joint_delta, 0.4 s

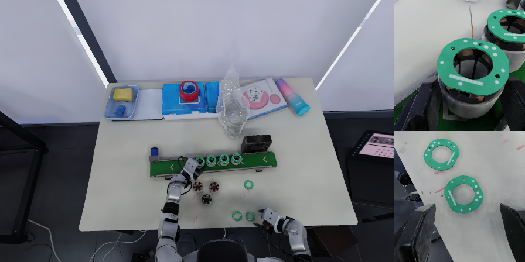R joints 18 -43 -7 -11 6 10 61, 180 -190 39, 34 63 -70, 87 -49 -1, 53. L joints -40 12 -8 41 -3 10 -32, 417 54 55, 70 -58 -42, -63 -77 2, 44. Camera 51 51 1084, 46 1 -89, 0 -100 -2

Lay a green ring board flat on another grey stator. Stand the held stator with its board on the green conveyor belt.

R500500500501500500500501 L559525502371494574493515
